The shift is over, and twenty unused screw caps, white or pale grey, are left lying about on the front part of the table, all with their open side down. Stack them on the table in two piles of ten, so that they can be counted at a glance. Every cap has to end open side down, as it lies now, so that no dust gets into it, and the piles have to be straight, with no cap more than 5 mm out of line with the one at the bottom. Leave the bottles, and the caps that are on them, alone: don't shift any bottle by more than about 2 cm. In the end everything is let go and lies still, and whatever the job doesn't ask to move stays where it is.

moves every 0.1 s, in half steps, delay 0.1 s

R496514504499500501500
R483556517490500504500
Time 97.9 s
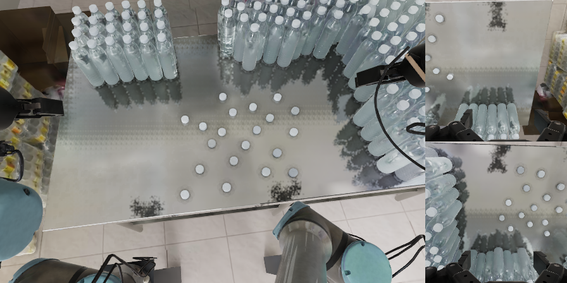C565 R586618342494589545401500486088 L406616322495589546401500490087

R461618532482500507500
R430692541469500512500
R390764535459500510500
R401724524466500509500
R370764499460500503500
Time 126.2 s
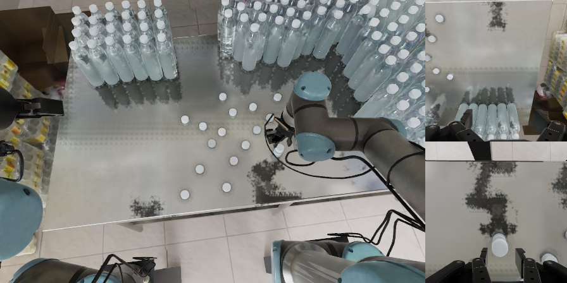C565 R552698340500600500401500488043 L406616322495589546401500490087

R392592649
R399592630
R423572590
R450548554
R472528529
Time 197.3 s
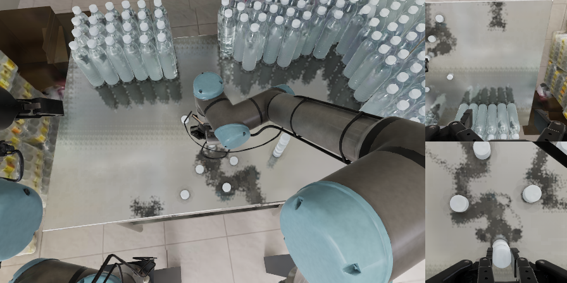C565 R493709348500600500401500488028 L406616322495589546401500490087

R501480499500500500515
R501468499500500500512
R500466500
R501472501
R501482501
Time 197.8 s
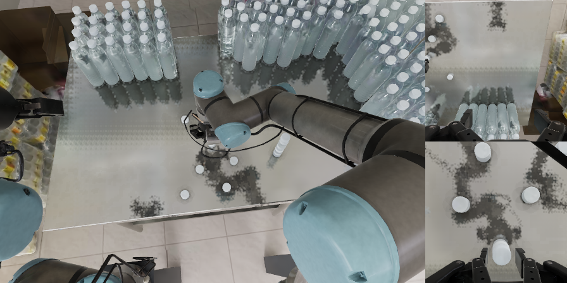C565 R494707348500600500401500488043 L406616322495589546401500490087

R500490500
R500494500
hold
hold
hold
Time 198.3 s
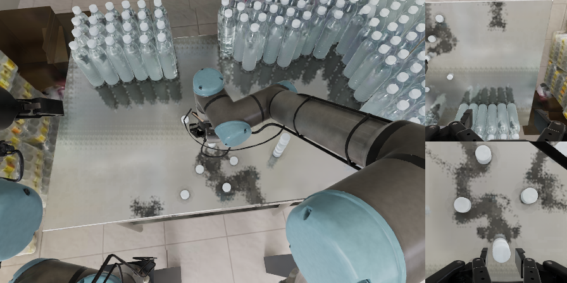C565 R494705348500600500401500488042 L406616322495589546401500490087

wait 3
R527500481
R583502435
R636508386
R645514371
R616512392
R575512425
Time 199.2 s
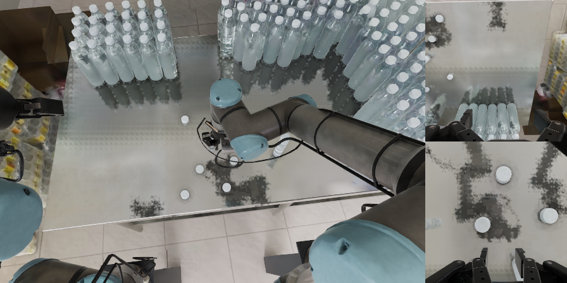C565 R506705338500600500401500488042 L406616322495589546401500490087

R542508457
R521506478
R510504490
R504502496
hold
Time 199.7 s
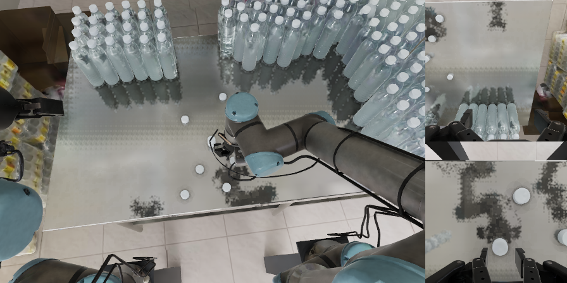C565 R513706331500600500401500488042 L406616322495589546401500490087

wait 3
R499512501
R499522501
R499532501
R500538500
R500540500
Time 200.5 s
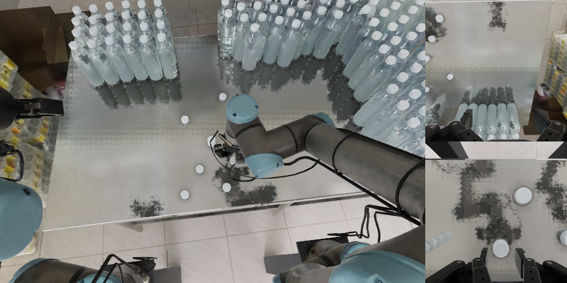C565 R513708331500600500401500488042 L406616322495589546401500490087

R499538499
R499534499
R499528499
R500526497
R500524497
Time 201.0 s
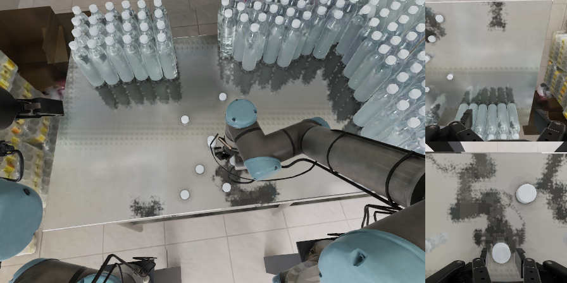C565 R513713331500600500401500488042 L406616322495589546401500490087

R500520497
R500516500500500500494
R500514500500500500494
R500510500500500500473
R500508500499500499473
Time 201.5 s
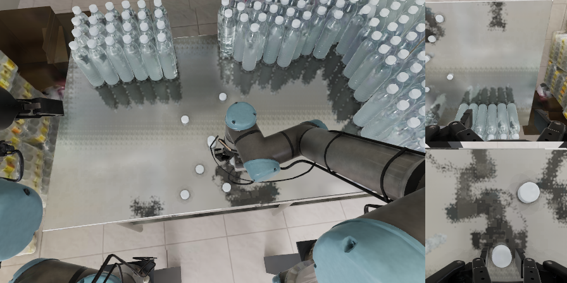C565 R513716331500600501401500488041 L406616322495589546401500490087

R499494499499500499476
R500480497499500499479
R500466500500500500488
R500466500500500500488
R500472500500500500488
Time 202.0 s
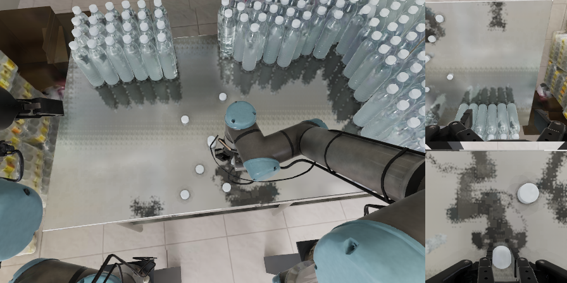C565 R513715331500600500401500488028 L406616322495589546401500490087

R500482500
R500490500
R500494500
hold
hold
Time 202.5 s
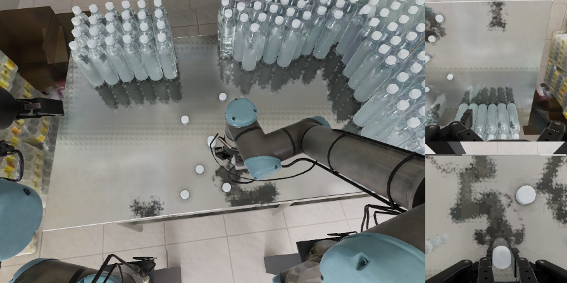C565 R514712331500600500401500488028 L406616322495589546401500490087

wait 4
R489494511
R460472542
R425446575
R390422599
R374412606
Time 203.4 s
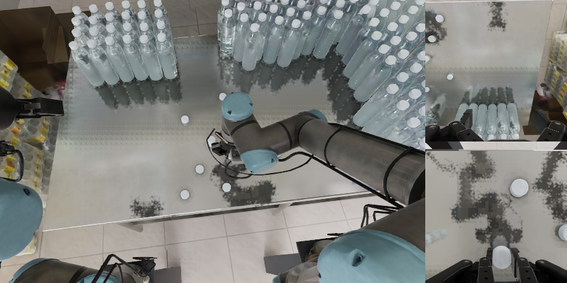C565 R509709335500600500401500488028 L406616322495589546401500490087

R387420591
R417442562
R448464536
R472482517
R485492507
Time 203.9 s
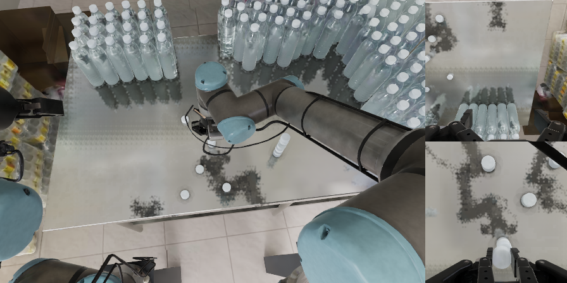C565 R495698347500600500401500488028 L406616322495589546401500490087

R493500502
hold
R503504497
R506504497
R506504497
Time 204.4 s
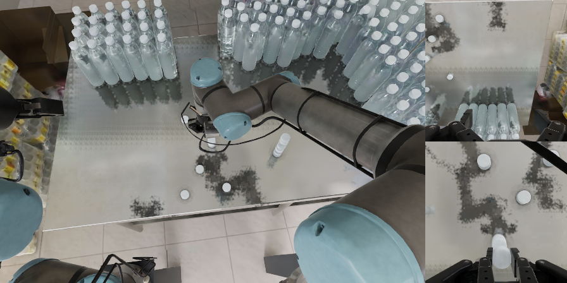C565 R493697348500600500401500488028 L406616322495589546401500490087

R506504497
R504502499
hold
hold
hold
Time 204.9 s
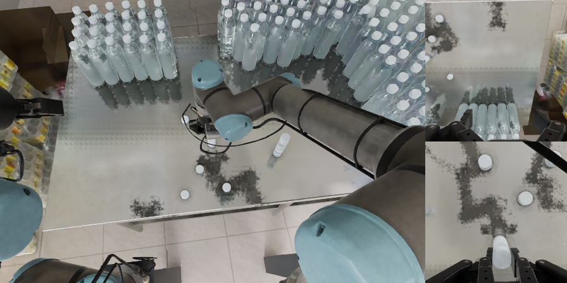C565 R494698348500600500401500488028 L406616322495589546401500490087

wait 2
R499510501
R499522501
R499534501
R500544500
R500542500
R501538499
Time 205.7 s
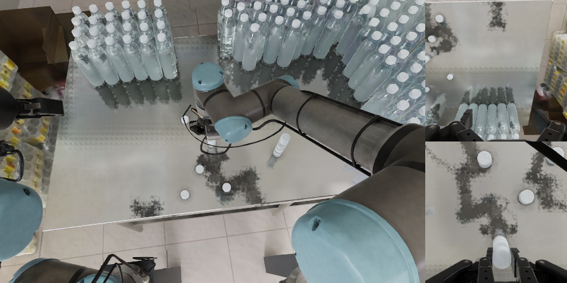C565 R494701348500600500401500488028 L406616322495589546401500490087

R501534499
R501528499
R501522499
R500516497500500500515
R499512499500500500515
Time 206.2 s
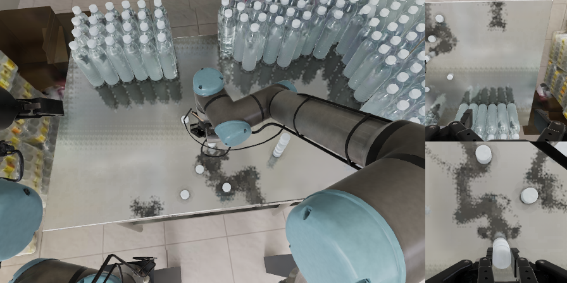C565 R494705348500600500401500488028 L406616322495589546401500490087

R499496499500500500515
R499482499500500500515
R500470497500500500512
R500458500
R500454500
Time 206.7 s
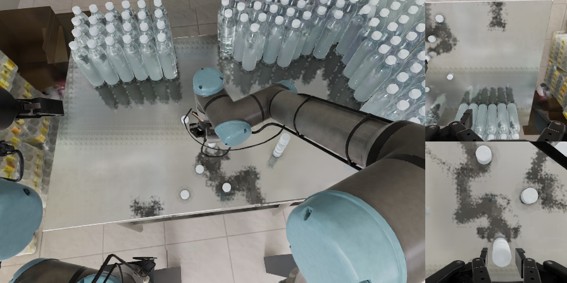C565 R494704348500600500401500488043 L406616322495589546401500490087

R500452500
R500450500
R500454500
R500466500
R500478500
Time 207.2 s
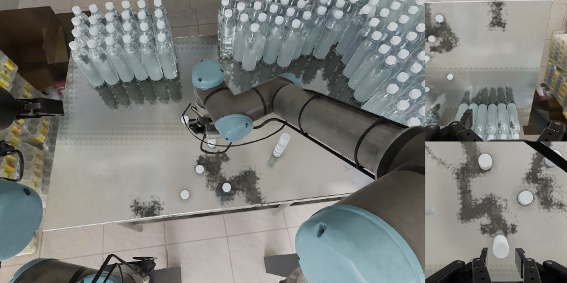C565 R494697348500600500401500488042 L406616322495589546401500490087

R500488500
R500494500
hold
hold
hold
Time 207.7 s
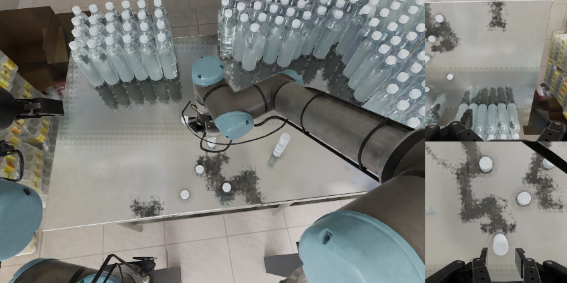C565 R494695348500600500401500488042 L406616322495589546401500490087

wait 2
R481524471
R449572403
R426618333
R433608345
R444602345
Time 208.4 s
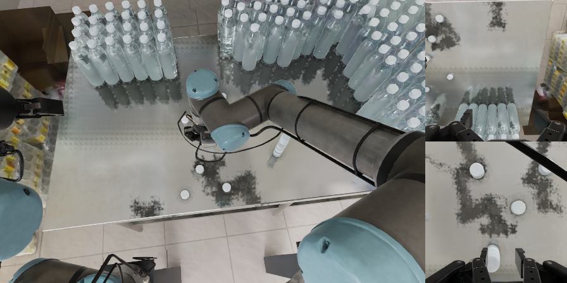C565 R489701339500600501401500488042 L406616322495589546401500490087

R466568392
R479544430
R490526459
R494514477
R497508489
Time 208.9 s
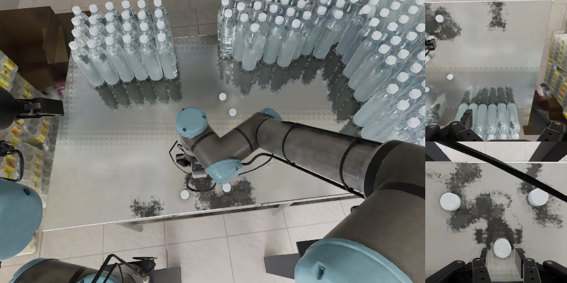C565 R483711324500600500401500488042 L406616322495589546401500490087

R498504493
R500502497
hold
hold
hold
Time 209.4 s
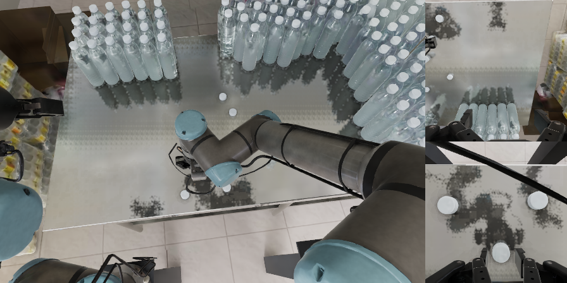C565 R483712323500600500401500488042 L406616322495589546401500490087

hold
R500508500
R500514500
R500520500
R500518500
R500518500
R500518500
R500516500
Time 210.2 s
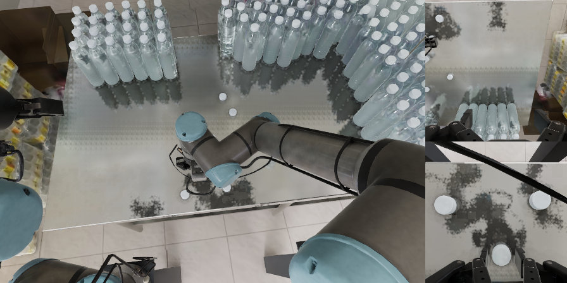C565 R483714323500600500401500488042 L406616322495589546401500490087

R500514500500500500494
R499512501500500500494
R499510501500500500473
R499506501500500500473
R500492500500500500476
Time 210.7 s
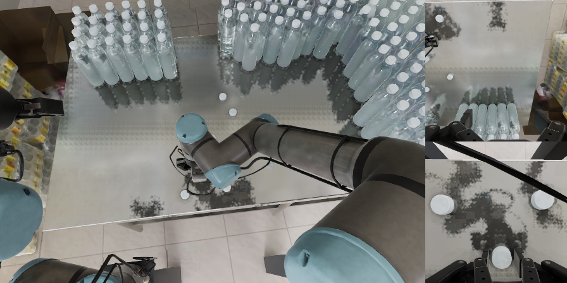C565 R483716323500600500401500488038 L406616322495589546401500490087

R500478500500500500479
R500466500500500500488
R499464501500500500488
R499472501500500500488
R499480501
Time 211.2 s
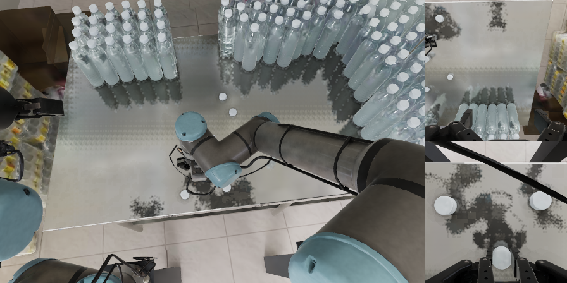C565 R483714323500600500401500488028 L406616322495589546401500490087

R499488501
R499492501
R499494501
R499496501
hold
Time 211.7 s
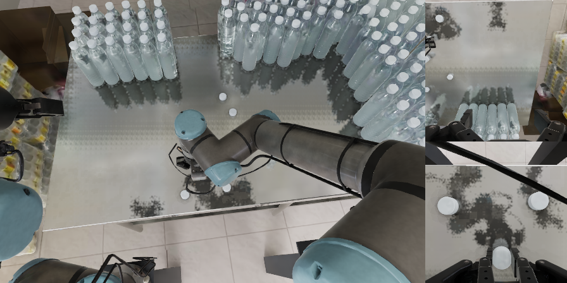C565 R483712323501600500401501488028 L406616322495589546401500490087

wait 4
R509478534
R534424606
R567370672
R564380655
R570380646
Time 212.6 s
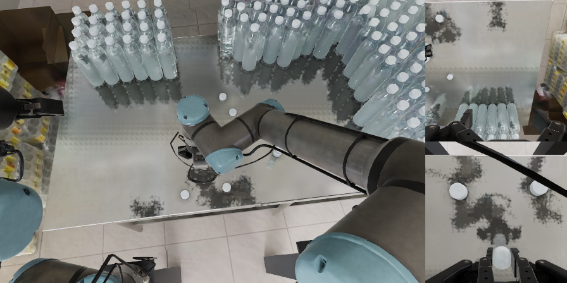C565 R486705333500600500401500488028 L406616322495589546401500490087

R554416597
R538446562
R522470535
R512486517
R506494508
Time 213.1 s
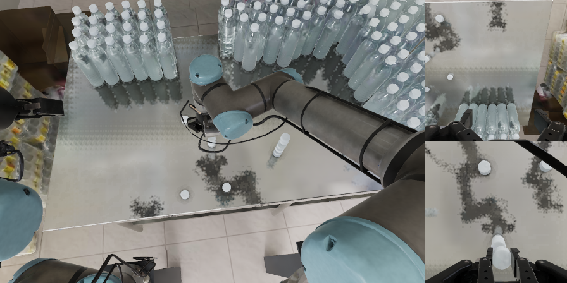C565 R493693347500600500401500488028 L406616322495589546401500490087

R503498503
hold
hold
hold
hold
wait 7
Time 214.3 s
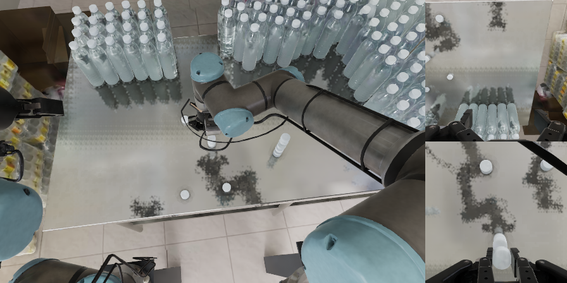C565 R494692348500600500401500488028 L406616322495589546401500490087

R501512501
R501524501
R501534501
R501544499
R501546499
R501546499
R500536500
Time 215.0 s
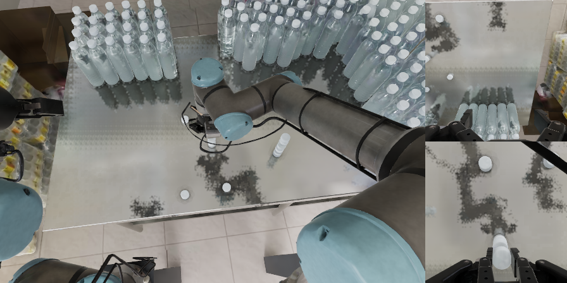C565 R494697348500600500401500488028 L406616322495589546401500490087

R500532500
R500528500
R500524500
R500520500
R500514500500500500515
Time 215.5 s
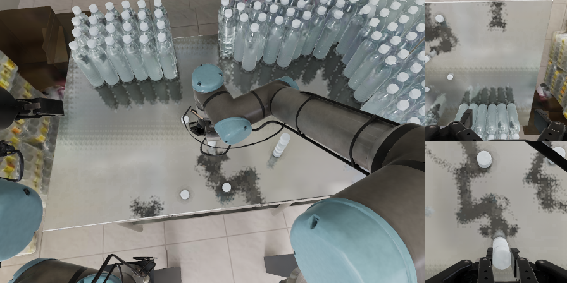C565 R494702348500600500401500488028 L406616322495589546401500490087

R500510500500500500515
R500494500500500500515
R500480500500500500515
R500466500500500500512
R501456501
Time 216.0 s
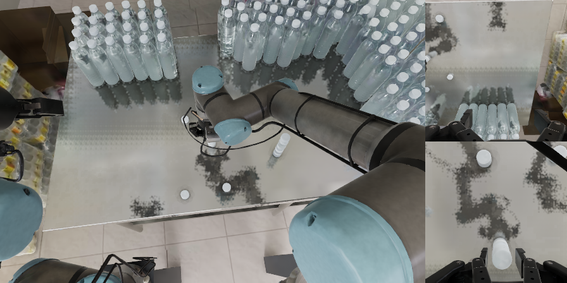C565 R494702348500600500401500488043 L406616322495589546401500490087

R501450501
R501450501
R501460501
R500472503
R500482503
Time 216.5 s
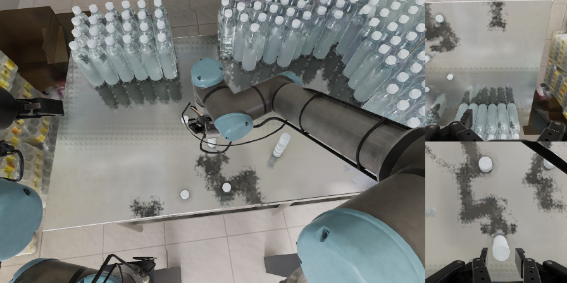C565 R494695348500600500401500488042 L406616322495589546401500490087

R500490503
R500494503
hold
hold
hold
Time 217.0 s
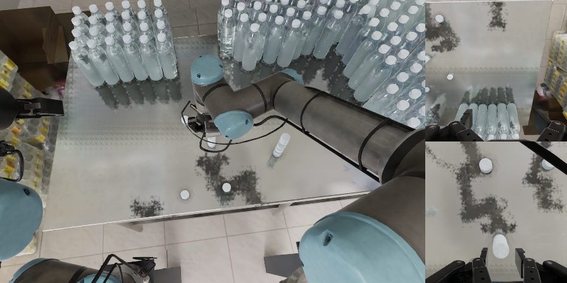C565 R494694348500600500401500488042 L406616322495589546401500490087

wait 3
R485508516
R447526557
R397558609
R352594649
R332618661
R366602623
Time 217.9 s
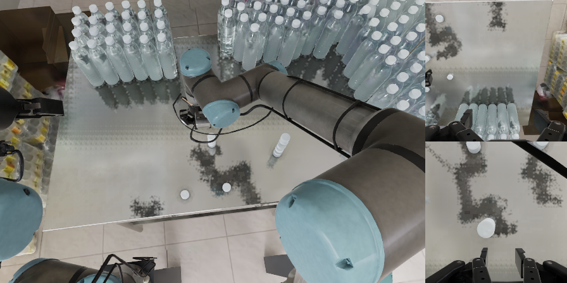C565 R484699359500600500401500488042 L406616322495589546401500490087

R391590595
R431562556
R458540532
R476524516
R487514504
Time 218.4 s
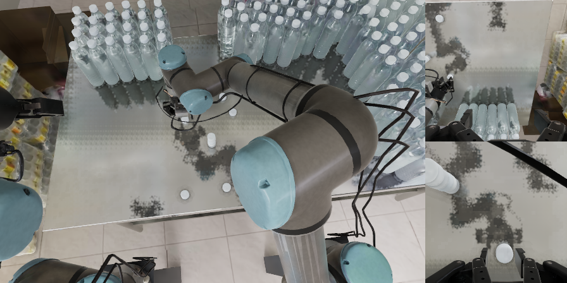C565 R469711373500600500401500488042 L406616322495589546401500490087

R493508502
R496504499
hold
hold
hold
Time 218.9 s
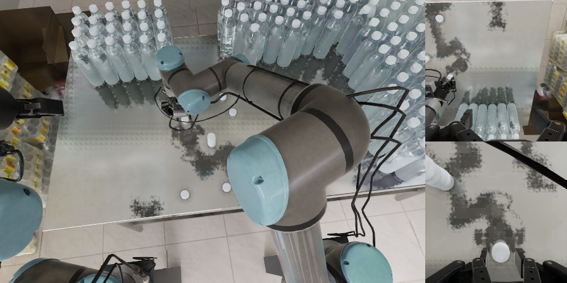C565 R468712374500600500401500488042 L406616322495589546401500490087

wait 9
R501508501
R501516501
R501522501
R501522501
R500524500
R500522500
R500520500
R500518500500500500494
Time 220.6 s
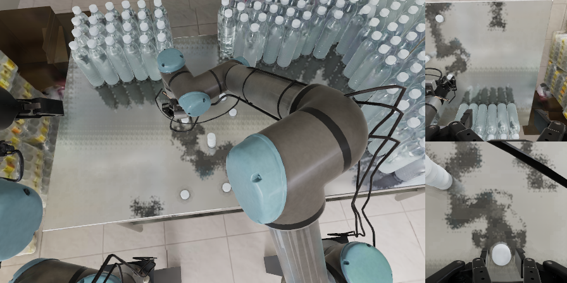C565 R468715374500600500401500488042 L406616322495589546401500490087

R500516500500500500494
R500512500500500500473
R500510500500500500473
R500496500500500500476
R500482500500500500479
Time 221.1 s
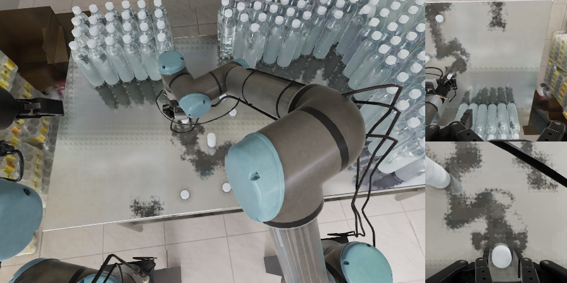C565 R468716374500600500401500488032 L406616322495589546401500490087

R500470500500500500488
R500466500500500500488
R499472501500500500488
R499480501
R499488501
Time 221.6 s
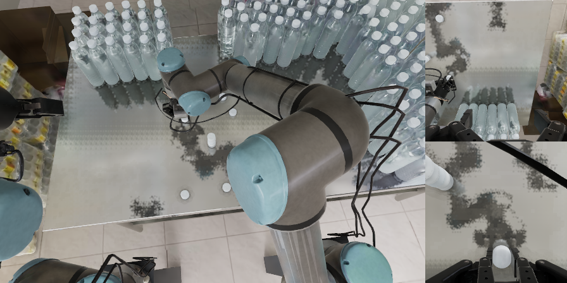C565 R468713374500600500401500488028 L406616322495589546401500490087

R499492501
R499496501
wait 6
R513488490
R542460465
R582426427
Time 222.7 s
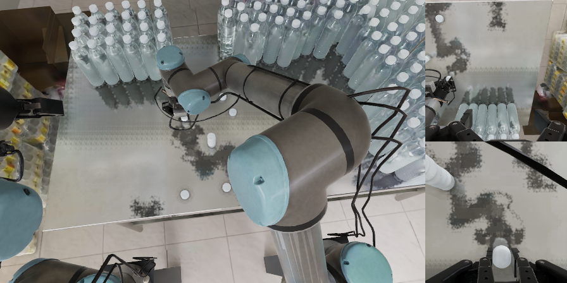C565 R468712374500600500401500488028 L406616322495589546401500490087

R623400388
R648390357
R652400347
R627426367
R589454403
